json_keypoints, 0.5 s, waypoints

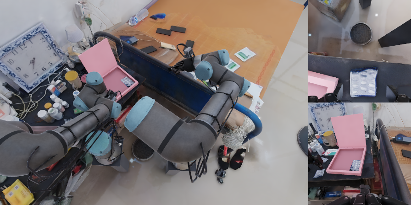R 438 -120 267, 26 72 -65, 86 -47 -18, 1. L 281 264 49, 0 0 -100, -89 46 0, 79. Camera -196 -50 1042, 47 1 -88, 6 -100 2
{"right": {"points": [406.8, -206.0, 344.1, 429.2, -114.9, 268.5, 447.1, -124.7, 264.8]}, "left": {"points": [280.9, 263.5, 168.7, 237.5, 286.4, 48.5, 325.3, 241.1, 48.8]}}

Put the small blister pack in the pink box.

{"right": {"points": [406.9, -206.1, 344.3, 429.5, -115.2, 268.7, 447.0, -124.8, 265.1]}, "left": {"points": [281.4, 263.3, 128.8, 237.8, 286.2, 8.7, 325.7, 240.9, 8.9]}}
